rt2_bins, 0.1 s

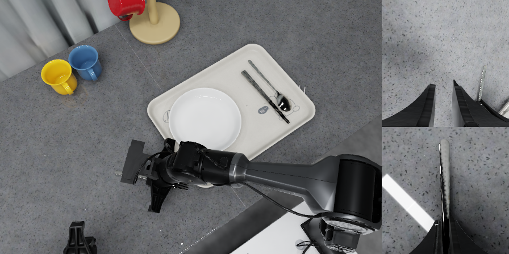R 333 -10 14, 30 32 -90, 71 -71 -2, 6. L 263 164 114, 48 -17 -86, 71 -50 50, 18. Camera 150 0 746, 30 -21 -93, -56 -83 0

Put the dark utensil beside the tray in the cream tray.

0 127 129 137 128 128 128 255 128 128 128 128 128 128 208
